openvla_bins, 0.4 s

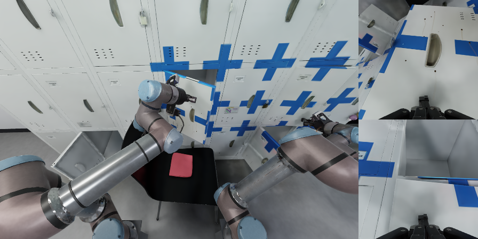R 859 3 986, -4 -26 96, -100 7 -3, 0. L 67 -107 736, 57 -3 82, -79 -30 54, 0. Camera 982, -2 -68 -73

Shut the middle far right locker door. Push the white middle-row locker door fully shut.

129 126 130 128 128 128 1 141 121 134 133 123 122 0
